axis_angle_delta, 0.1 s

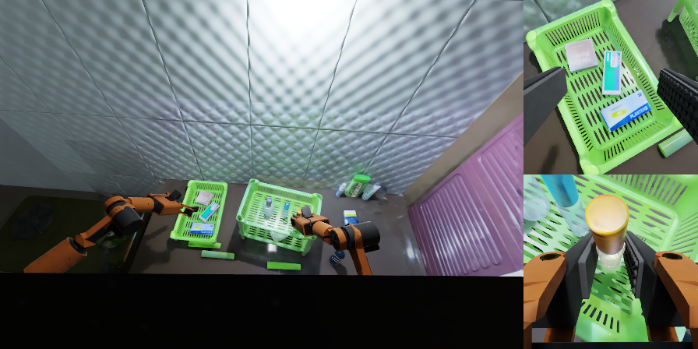R 425 -138 209, 56 12 -82, 22 -98 0, 21. L 489 285 187, 46 -31 -83, -56 -83 0, 72. Base. Camera 57 0 989, 59 0 -81, 1 -100 0

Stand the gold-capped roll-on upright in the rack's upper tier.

right position: -0.2 0.1 -0.6; rotation: 0.59 0.63 -0.50 0.4; gripper: 1.5
left position: 0.0 0.0 0.0; rotation: 0.01 -0.22 0.98 0.1; gripper: 7.3
base: 0.0 0.0 0.0
